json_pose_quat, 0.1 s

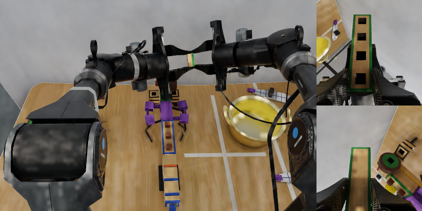R 439 -55 218, 49 67 -56, -67 -13 -74, 31. L 404 -23 244, 48 -84 -27, 66 14 74, 31. Camera -51 43 661, 60 0 -80, 0 -100 0
{"right": {"position": [0.439, -0.055, 0.218], "rotation": [0.469, -0.749, 0.467, -0.036], "gripper": 0.031}, "left": {"position": [0.404, -0.023, 0.244], "rotation": [0.601, 0.654, 0.456, -0.054], "gripper": 0.031}}

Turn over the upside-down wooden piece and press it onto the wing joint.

{"right": {"rotation": [0.468, -0.749, 0.468, -0.037], "gripper": 0.019}, "left": {"position": [0.403, -0.023, 0.244], "rotation": [0.601, 0.655, 0.455, -0.054], "gripper": 0.050}}
